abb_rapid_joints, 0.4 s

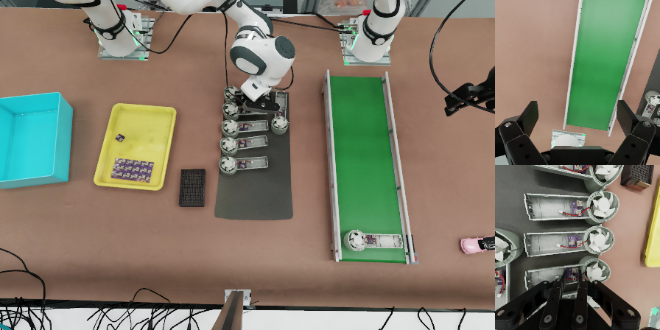R joints 50 44 15 -88 -21 114 71, 317 15 44, 2 -30 -95, 5 -95 30, 28. L joints -2 2 -1 -87 3 86 -11, 551 508 466, -4 5 -100, 12 -99 -6, 88. Camera 885 23 1039, -32 0 -95, -2 100 1
T_ROB_R: MoveAbsJ [50.2,44.0,15.1,-88.4,-20.6,113.8,71.0], vmax, fine, tool0;
T_ROB_R: g_MoveTo 28.3;
T_ROB_L: MoveAbsJ [-1.6,2.2,-0.5,-87.1,2.7,85.9,-10.7], vmax, fine, tool0;
T_ROB_L: g_MoveTo 88.3;

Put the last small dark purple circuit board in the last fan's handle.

T_ROB_R: MoveAbsJ [49.6,42.7,15.6,-88.5,-19.9,112.4,70.3], vmax, fine, tool0;
T_ROB_R: g_MoveTo 29.3;
T_ROB_L: g_MoveTo 88.6;
